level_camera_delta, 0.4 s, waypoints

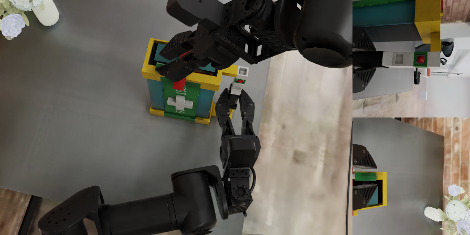R -19 607 312, -59 80 13, 20 -1 98, 29. L 136 770 310, -1 21 98, 100 0 1, 29. Camera 901, 0 95 31, 100 0 0

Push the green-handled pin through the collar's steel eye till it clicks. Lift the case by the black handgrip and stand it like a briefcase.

R590469472497502529501 L498496501499500498485
